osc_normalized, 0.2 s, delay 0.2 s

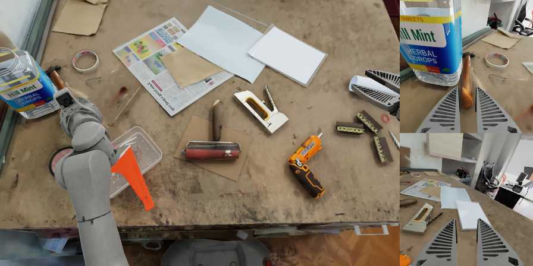R 602 -352 184, 76 49 -42, 61 -76 23, 46. L 644 470 36, 66 46 -60, 57 -82 0, 36. Camera 218 128 762, 40 -5 -92, -6 -100 3

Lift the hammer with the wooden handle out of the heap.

[0.000, 0.000, 0.000, 0.000, 0.000, 0.000, 0.22, 0.018, 0.015, -0.024, 0.000, 0.000, 0.000, 0.40]
